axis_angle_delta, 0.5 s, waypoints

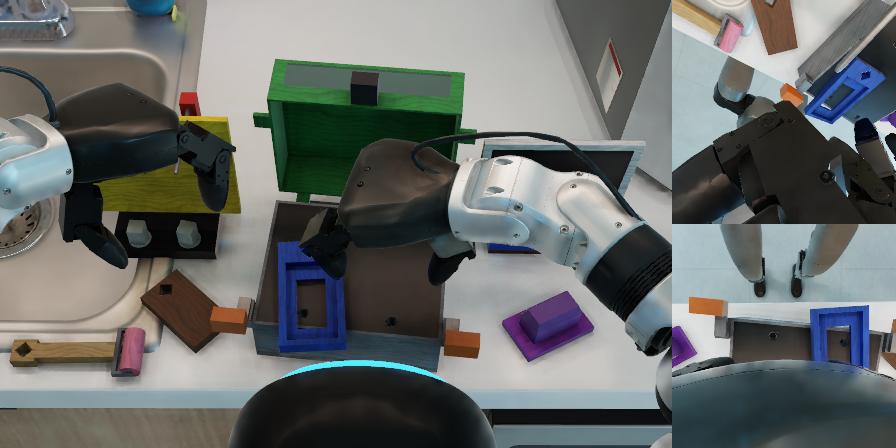R 316 -14 105, -20 5 -98, -1 100 5, 66, tips -44 42 122, -44 117 117, -61 44 48. L 303 147 181, -35 -33 -88, 58 -81 8, 70, tips 43 44 124, 47 123 118, 60 45 48. Camera -114 -2 757, 59 3 -81, 4 -100 -2

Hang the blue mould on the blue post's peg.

right position: -2.4 -7.5 2.1; rotation: 0.25 0.42 -0.87 10.7; gripper: 7.3; thumb: 0.0 0.0 0.0; index: 0.0 0.0 0.0
left position: 1.8 -5.2 -1.2; rotation: 0.26 -0.35 -0.90 15.1; gripper: 7.7; thumb: 0.0 0.0 0.0; index: 0.0 0.0 0.0
